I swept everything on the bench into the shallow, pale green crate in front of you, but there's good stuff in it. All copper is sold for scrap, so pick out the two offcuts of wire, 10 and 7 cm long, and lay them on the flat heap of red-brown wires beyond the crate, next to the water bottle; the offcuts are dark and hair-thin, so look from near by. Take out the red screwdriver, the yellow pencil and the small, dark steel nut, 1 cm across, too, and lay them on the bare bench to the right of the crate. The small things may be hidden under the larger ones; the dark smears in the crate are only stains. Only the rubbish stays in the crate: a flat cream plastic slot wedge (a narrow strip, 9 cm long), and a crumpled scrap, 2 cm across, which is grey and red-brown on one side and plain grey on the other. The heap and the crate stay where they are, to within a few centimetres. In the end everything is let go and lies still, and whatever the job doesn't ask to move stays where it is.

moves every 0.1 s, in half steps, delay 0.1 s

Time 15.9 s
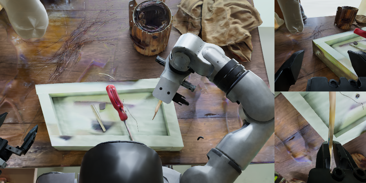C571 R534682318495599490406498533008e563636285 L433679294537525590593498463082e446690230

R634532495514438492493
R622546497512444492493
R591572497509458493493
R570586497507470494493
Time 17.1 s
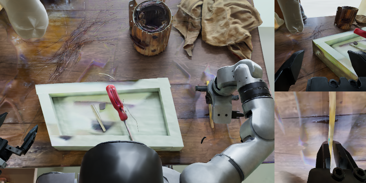C571 R559710317501600500400501496015e568652280 L433679294537525590593498463082e446690230

R502510493498498499512
R502508493
R502506493
R503506495
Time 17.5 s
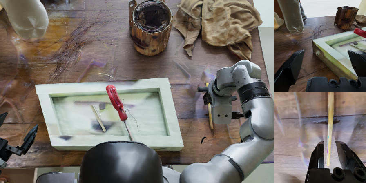C571 R558711317501600499400501496022e568653280 L433679294537525590593498463082e446690230

R503504495
R503504497
hold
hold
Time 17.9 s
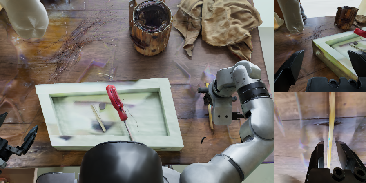C571 R559711317502600499400502495022e568653280 L433679294537525590593498463082e446690230

hold
hold
R496480499
R491460498
R481418497501496502500
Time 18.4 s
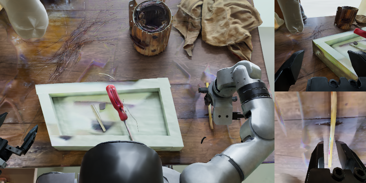C571 R559707317503600499400503495022e568649280 L433679294537525590593498463082e446690230

R476388496499494504500
R458372491499492504500
R442376485495490505500
R404422475493486506505
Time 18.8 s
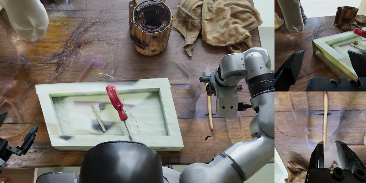C571 R551684318503600503401504489023e567639281 L433679294537525590593498463082e446690230

R373466471493482506505
R354498471495478504508
R346502477499478502505
R347504481501478504507
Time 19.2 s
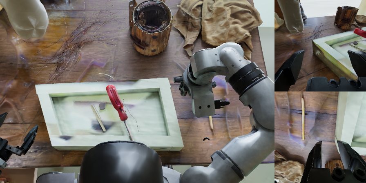C571 R526683314502600501404502474031e559634286 L433679294537525590593498463082e446690230

R349504482503480503505
R354502485503480503507
R359500488503482503500
R383498491503486503500
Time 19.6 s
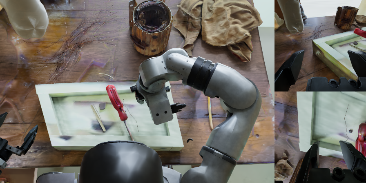C571 R503684310501600503408502461039e547634294 L433679294537525590593498463082e446690230

R401496495503490503500
R429494499503494503500e437486505
R446494499501496504500e451484502
R473496501
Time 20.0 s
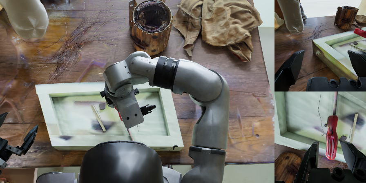C571 R489685310501600505411503455039e534634297 L433679294537525590593498463082e446690230

R487498497
R494494500
R496494499
R494494500
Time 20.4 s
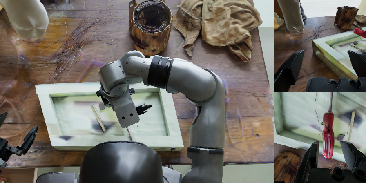C571 R488685310501600504410503456039e532633297 L433679294537525590593498463082e446690230

R494494500
R496496499
R498496499
hold
hold
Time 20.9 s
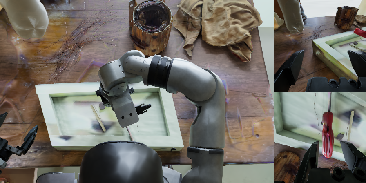C571 R488684310500600504410502456039e532633297 L433679294537525590593498463082e446690230

hold
hold
R501512502
R502522506
R502534506
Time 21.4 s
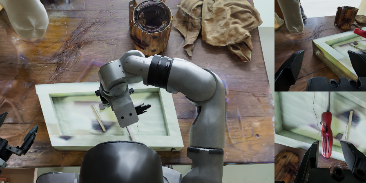C571 R487686309499600503410501456039e532634297 L433679294537525590593498463082e446690230

R504540507
R504536505
R504530505
R503522503
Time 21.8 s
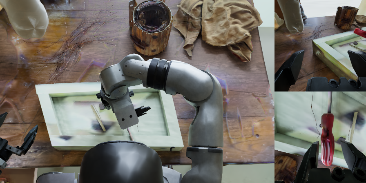C571 R488691310499600503410501455039e532636297 L433679294537525590593498463082e446690230

R503516503
R503510503502500499461
R502508501502500499461
R502506501501500498475
